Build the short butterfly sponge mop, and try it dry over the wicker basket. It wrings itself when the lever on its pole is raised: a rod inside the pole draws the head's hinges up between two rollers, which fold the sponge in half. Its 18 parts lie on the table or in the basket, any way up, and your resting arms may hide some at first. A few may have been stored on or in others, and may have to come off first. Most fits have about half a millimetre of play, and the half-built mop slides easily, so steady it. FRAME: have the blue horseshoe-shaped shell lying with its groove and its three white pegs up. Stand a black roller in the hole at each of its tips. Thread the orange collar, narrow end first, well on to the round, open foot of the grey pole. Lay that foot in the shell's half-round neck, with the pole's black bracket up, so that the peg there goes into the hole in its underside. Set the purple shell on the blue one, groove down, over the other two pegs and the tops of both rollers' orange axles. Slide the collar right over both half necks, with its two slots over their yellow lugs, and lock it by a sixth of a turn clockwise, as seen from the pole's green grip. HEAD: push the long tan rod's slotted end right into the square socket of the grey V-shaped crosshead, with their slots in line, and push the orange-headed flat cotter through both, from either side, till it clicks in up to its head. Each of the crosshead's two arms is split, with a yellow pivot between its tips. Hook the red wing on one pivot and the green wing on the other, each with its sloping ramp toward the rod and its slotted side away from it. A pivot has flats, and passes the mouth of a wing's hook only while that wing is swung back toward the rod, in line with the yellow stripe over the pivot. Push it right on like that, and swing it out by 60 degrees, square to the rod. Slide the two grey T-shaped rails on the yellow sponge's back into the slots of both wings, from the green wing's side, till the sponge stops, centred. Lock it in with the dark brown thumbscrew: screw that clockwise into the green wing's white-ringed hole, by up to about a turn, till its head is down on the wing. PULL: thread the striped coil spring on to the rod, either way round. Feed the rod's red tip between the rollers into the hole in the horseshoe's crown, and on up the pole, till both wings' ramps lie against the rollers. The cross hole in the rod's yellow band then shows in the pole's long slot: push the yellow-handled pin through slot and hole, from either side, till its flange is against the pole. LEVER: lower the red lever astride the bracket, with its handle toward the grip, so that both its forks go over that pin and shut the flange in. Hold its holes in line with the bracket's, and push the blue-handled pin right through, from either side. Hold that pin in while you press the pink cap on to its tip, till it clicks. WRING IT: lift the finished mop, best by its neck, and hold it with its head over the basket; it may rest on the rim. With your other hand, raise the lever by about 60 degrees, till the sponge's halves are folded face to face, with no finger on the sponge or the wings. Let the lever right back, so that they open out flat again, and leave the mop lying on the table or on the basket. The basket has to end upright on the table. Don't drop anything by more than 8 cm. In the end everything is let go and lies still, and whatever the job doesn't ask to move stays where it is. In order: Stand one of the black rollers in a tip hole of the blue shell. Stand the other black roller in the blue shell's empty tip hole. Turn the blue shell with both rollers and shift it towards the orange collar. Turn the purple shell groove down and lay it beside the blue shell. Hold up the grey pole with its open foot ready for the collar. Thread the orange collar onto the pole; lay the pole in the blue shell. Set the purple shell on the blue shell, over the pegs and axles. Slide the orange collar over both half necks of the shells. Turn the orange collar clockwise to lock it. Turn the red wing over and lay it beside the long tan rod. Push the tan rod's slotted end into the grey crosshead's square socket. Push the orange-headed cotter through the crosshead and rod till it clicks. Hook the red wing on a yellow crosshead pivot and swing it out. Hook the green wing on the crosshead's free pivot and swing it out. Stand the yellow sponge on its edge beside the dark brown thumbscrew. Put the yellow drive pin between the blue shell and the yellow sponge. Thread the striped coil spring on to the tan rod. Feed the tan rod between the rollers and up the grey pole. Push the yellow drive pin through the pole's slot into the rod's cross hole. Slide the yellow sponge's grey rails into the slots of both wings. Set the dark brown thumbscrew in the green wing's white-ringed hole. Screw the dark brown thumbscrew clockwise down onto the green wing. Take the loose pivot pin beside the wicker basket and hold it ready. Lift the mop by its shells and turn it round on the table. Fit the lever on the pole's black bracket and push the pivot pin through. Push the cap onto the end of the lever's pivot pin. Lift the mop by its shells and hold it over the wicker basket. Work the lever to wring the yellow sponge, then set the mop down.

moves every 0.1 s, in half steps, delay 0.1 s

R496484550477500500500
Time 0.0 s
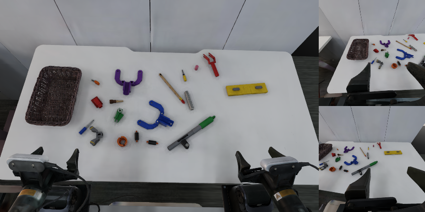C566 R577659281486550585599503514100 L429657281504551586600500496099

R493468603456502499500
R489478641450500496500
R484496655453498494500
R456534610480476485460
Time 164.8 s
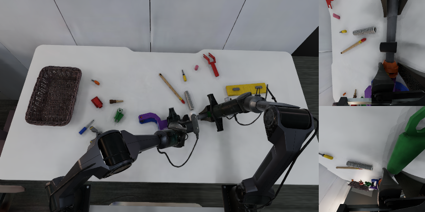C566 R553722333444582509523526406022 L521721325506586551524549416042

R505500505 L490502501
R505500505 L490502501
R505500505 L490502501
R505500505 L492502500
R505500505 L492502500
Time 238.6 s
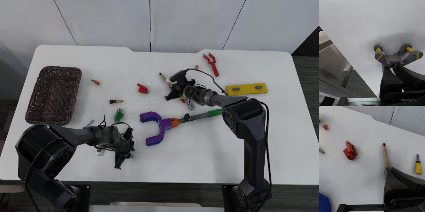C566 R521721374456571556580503560009 L474724294525597494523500597021

R500486498
R501496498
R500494498
R500494498
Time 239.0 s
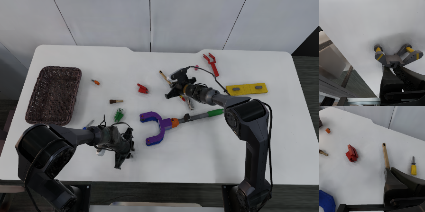C566 R521718374456570556580503560009 L474724294525597494523500597021

R500494498
R500494498
hold
hold
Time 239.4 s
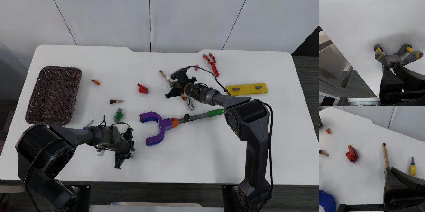C566 R521717374456570556580502560009 L474724294525597494523500597021

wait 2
R517470471
R535440442499500502492
R534420417496502509492
R528414408496504517492
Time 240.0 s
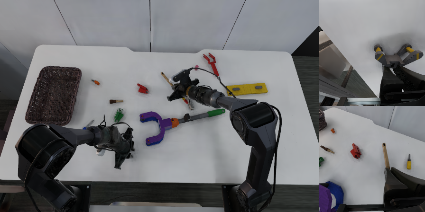C566 R524710365456571555580503560009 L474724294525597494523500597021

R520416402498506525492
R513418399499506529492
R511416400502506532492
R511414400505508534492
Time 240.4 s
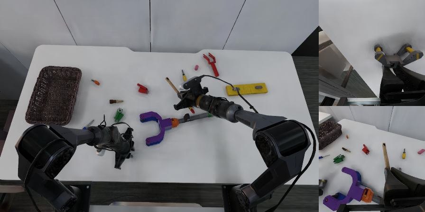C566 R528698350450567555581512558009 L474724294525597494523500597021

R510414400507508535492
R510414400509508537492
R490458395508492525492
R473500393507478511492
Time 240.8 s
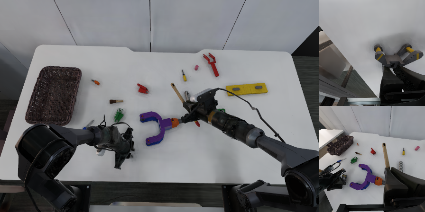C566 R530685332442556560580523555009 L474724294525597494523500597021

R459542395507464494492
R455560398507456486492
R452568401508452482492
R450576401507450480492
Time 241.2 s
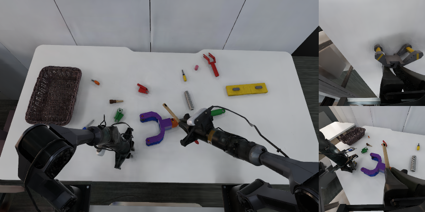C566 R525692314433557548568519571009 L474724294525597494523500597021

R450580401509448479492
R452578403509446479492
R453578405512446481492
R451580405513444480492
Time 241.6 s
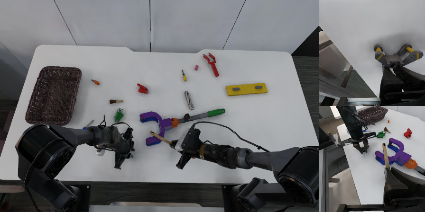C566 R517705296430566527544509590009 L474724294525597494523500597021

R437584440513460486492
R423588474509476494492
R421558508506492500492
R425526523505500505492
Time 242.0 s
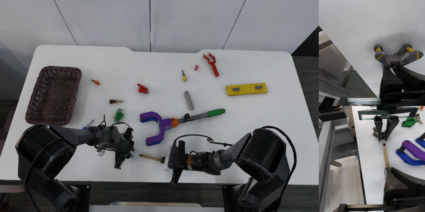C566 R505721285432572513521502598009 L474724294525597494523500597021

R452508521503502505492
R475504515
R494508508
R497506505
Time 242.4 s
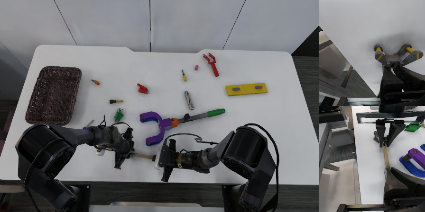C566 R500721287430570514520501598009 L474724294525597494523500597021

R497506505
R497506505
R497504505
R497502505
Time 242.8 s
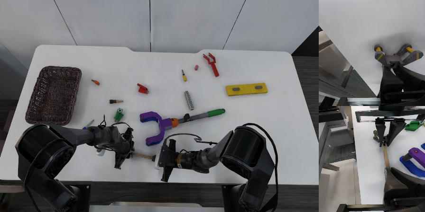C566 R500722288430570514521502598009 L474724294525597494523500597021

R497500503
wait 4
R494496501
R491494504500502502492
R489496505
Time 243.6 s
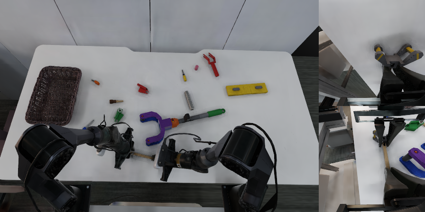C566 R499722288430570515522501598009 L474724294525597494523500597021

R490498502
R494502501
R496504501
R496504501
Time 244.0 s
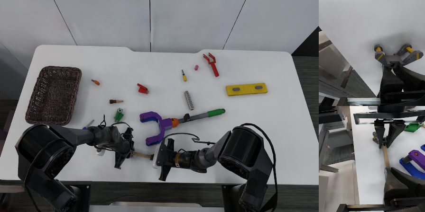C566 R498722289430570515522501597009 L474724294525597494523500597021

R498506500
R498502500
R496498501
R494498501
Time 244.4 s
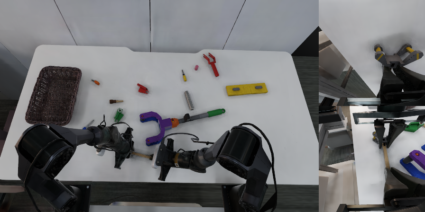C566 R497722289430570515522501597009 L474724294525597494523500597021

R494500501
R496500501
hold
hold
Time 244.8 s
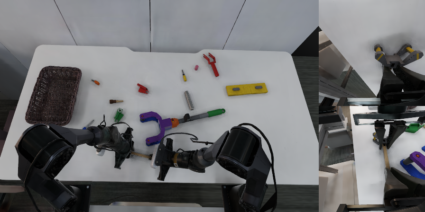C566 R497722289430569515522501598009 L474724294525597494523500597021

hold
hold
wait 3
R494500501
R488500503
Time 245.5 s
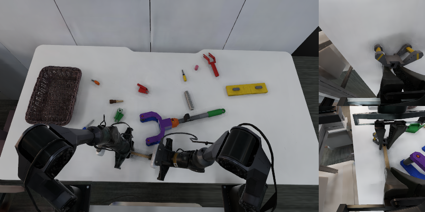C566 R496722289430570515522501598009 L474724294525597494523500597021

R485500504
R485500504
R483500504500500502492
R483500504
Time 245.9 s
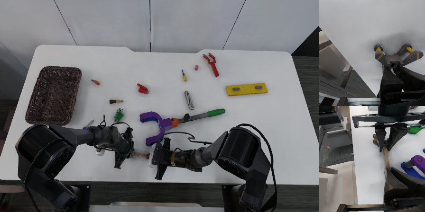C566 R494722290430570515522501598009 L474724294525597494523500597021

R486500503
R492500502
R494500501
R494500501
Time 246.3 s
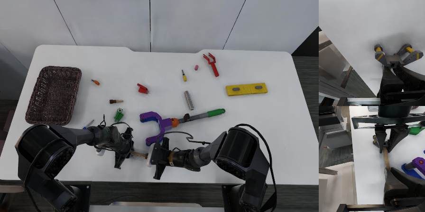C566 R493722290430570515522501598009 L474724294525597495523500597021

R494500501
R494500501
R494500501
R494500501
R497498503
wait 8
R499498502500500502514
R498498500500500502511
R498498500500500502507
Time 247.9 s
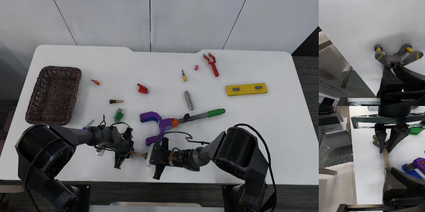C566 R492722290429569515522501598015 L474724294525597494524500597021

R509506494 L495500503
R513510493 L495502505
R513510493 L495502505
R511514493 L495502503
R507518496 L497500503
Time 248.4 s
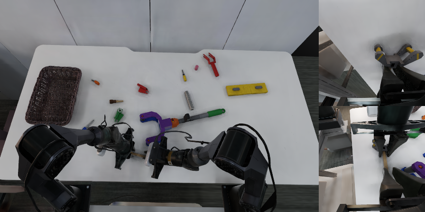C566 R491721291428568516522501598019 L475724293525597494524500597021

R501520498
R500512500
R496504501
R495498503
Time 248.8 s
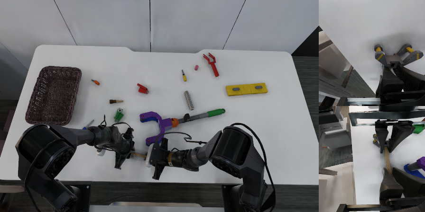C566 R492724290430570515522502598019 L474724294525597494524500597021

R495498503
R495496503
R495496503
R497496503
R497498503
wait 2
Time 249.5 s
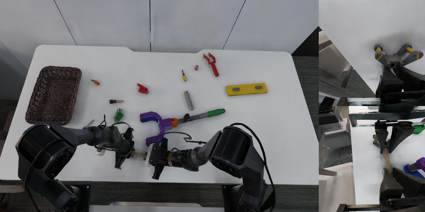C566 R491724290429569515522502597019 L474724294525597494524500597021

hold
hold
R500500500500500500481
R500500500500500500481
R500500500500500500491
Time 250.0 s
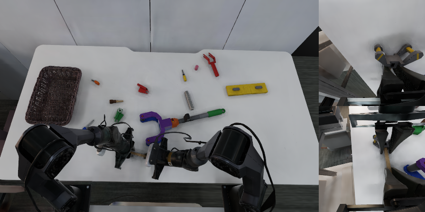C566 R491724290429569515522501597010 L474724294525597494524500597021

R500500500500500500491
R500500500500500500491
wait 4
L500500500500500500523
L500500500500500500523
L500500500500500500517
hold
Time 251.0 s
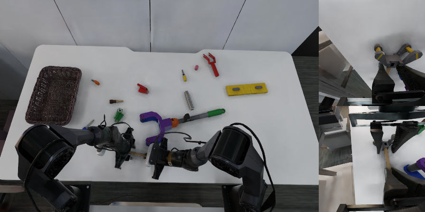C566 R491724290429569515522501598009 L474724294525597494524500597041

hold
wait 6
L492476502
L486450503
L473430532509502502493
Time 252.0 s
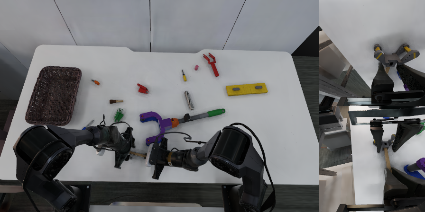C566 R491724290429569515522501598009 L474722294525597495523499597042

L462420559517504504493
L460434578520504507500
L461450582519506510500
L463464580516506513500
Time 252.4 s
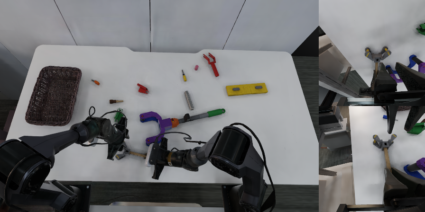C566 R491724290429569515522501598009 L468711303523597503525491596036

L474474558511504510500
L472482561509506512500
L468490568508506516500
L464492577509508518500
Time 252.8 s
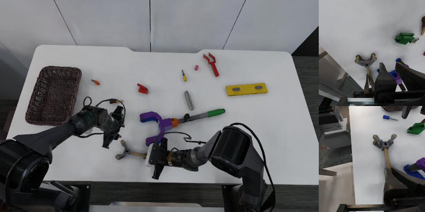C566 R491724290429569515522501598009 L463706314517598510528485595036

L470498561506506515500
L470500561504506517500
L466502567504508522500
L460500578505508526500
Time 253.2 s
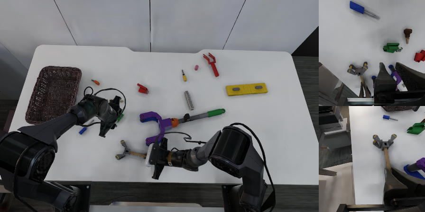C566 R491724290429569515522501598009 L458705325509599514532483593036

L468500560503508520500
L468502560505506519500
L466502567505508521500
L460500578506508525500
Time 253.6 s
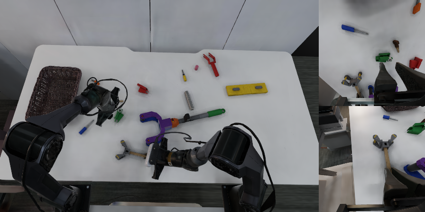C566 R491724290429569515522501598009 L453705336498598518538484591036

L468500562504506522500
L466500562504506524500
L464502569505506526500
L458502579507506529500
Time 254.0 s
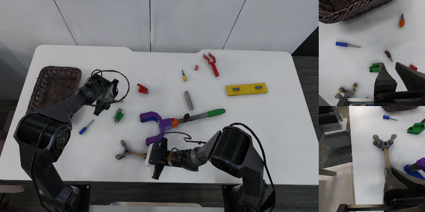C566 R491724290429569515522501598009 L448705347487597521544486589036

L466502562505506521500
L466506560506504523500
L464510567505504526500
L461514574506504530500
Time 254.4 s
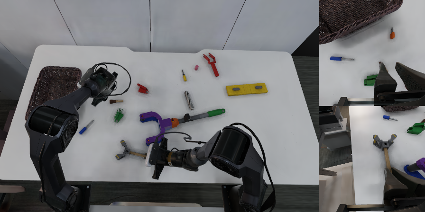C566 R491724290429569515522501598009 L442707359474593526549489586036

L466510560504504524500
L469512549504502522500
L474514542503502518500
L477514539503500518500
